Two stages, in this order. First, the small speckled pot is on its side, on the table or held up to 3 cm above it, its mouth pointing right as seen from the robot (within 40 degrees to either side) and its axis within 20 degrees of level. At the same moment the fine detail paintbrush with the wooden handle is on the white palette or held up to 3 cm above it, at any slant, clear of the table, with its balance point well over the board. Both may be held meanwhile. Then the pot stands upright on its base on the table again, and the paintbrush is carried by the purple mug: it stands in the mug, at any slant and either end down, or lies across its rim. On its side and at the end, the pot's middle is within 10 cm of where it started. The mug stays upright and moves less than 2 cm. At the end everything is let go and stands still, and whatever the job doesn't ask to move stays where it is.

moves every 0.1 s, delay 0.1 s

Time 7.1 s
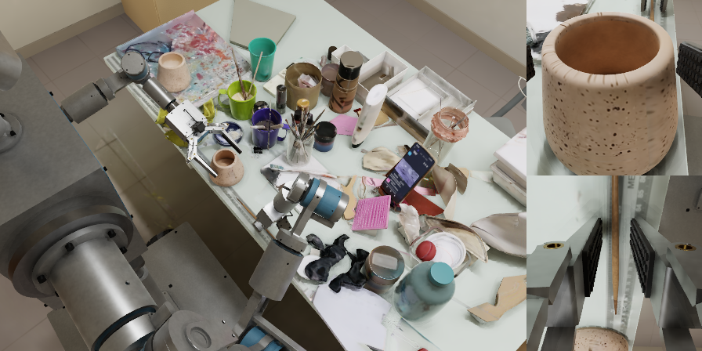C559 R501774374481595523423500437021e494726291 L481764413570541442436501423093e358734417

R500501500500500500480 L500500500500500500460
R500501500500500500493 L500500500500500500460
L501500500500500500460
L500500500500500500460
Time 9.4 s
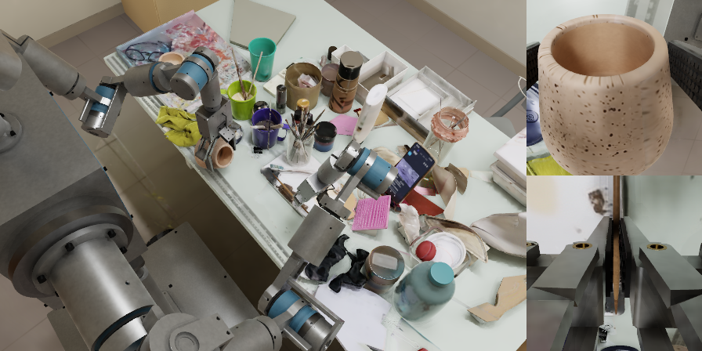C559 R527766388482595524419500441004e510712305 L473762419499600500437500423082e409710435

R520501512 L494502508511500512490
R515503510500502499497 L496502505508500509490
R508504506 L499500503504500505490
R503504502 Le504493505
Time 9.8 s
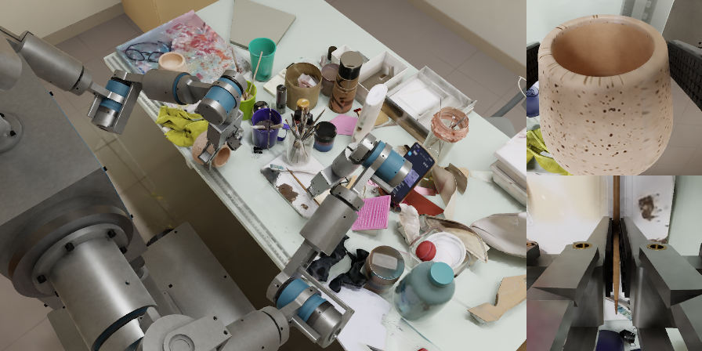C559 R535766393484595525418500443004e513708309 L471764422482597515436500423082e419702432

R501503500 Le501496507
hold
hold
hold
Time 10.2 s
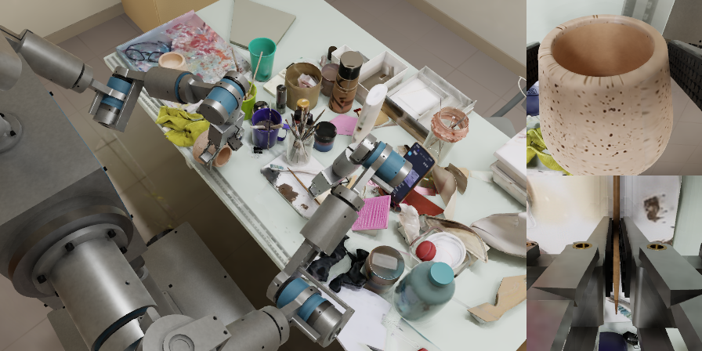C559 R535767394484595525417500444004e513708309 L471763421481597515436500423082e419701434

R498488499503500501497 L502499497496500496490
R495477497506501501497 L504498495493500492490
R493465495509501501497 L506496493490500487490
R490456493511500501497 L508495490486500483490
R486453497512495497497 L507496491485500482490
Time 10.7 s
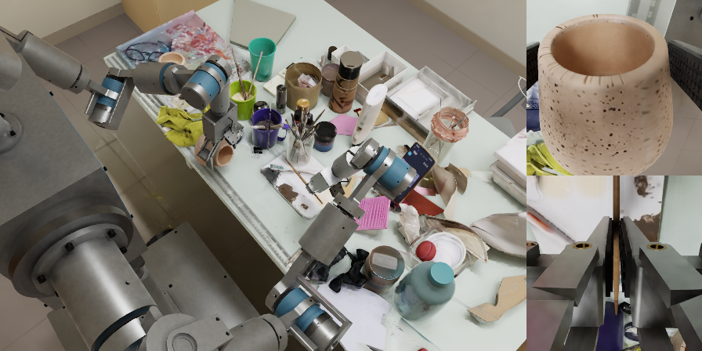C559 R532755393483592535417506444004e513710305 L474761419497600503436500423082e412707438

R482453500512490493497 L507497492485500482490e457523522
R481452502511486490497 L507498493485500482490e453522520
R479453504511483489497 L507498494485500482490
R478451506512483488497 L505499494485500482490
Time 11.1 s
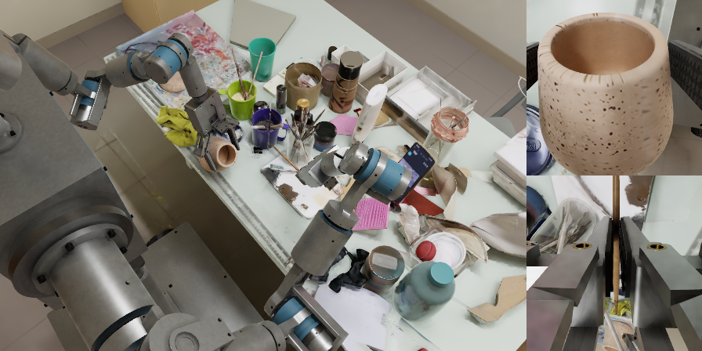C559 R524734392486586548430526434004e512712303 L478760416525595480436501423082e392717445

R478451505512483488497 L504500496485500483490
R480458508511482486497 L504500496484499483490
R480463511510481484497 L504501497484499482490
R482474517509479481497 L503503498484499482490
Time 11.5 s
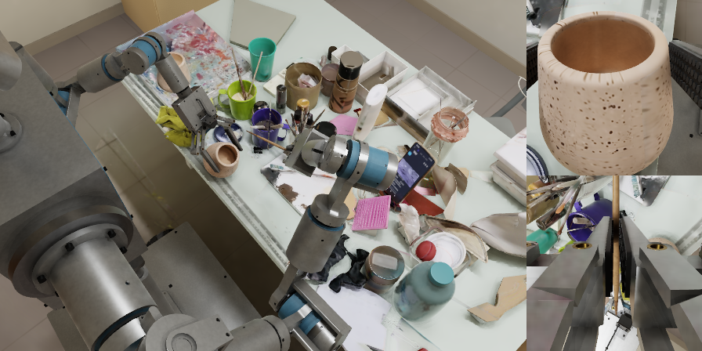C559 R516715395488580559458550424004e514709305 L480759414549577459436501423083e369726444

R484484523508478478497e499495509 L502505498484499483490
R484488525507478476497e498496509 L501507498485499484490
R484489525508478476497 L500507499486499485490
R485490526507478476497 L500507500490499490490
